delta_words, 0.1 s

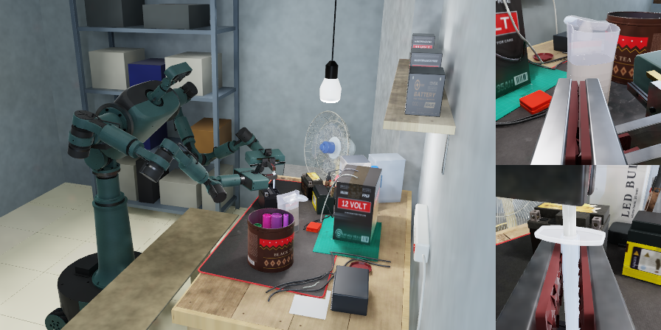R 102 701 1784, 86 11 49, 50 0 -87, 5. L 101 665 1790, 27 5 -96, -96 -1 -27, 0. Camera 832, 0 34 94, 100 0 0

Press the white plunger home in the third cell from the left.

R right 0 close 5 L up 5 tipaway 0
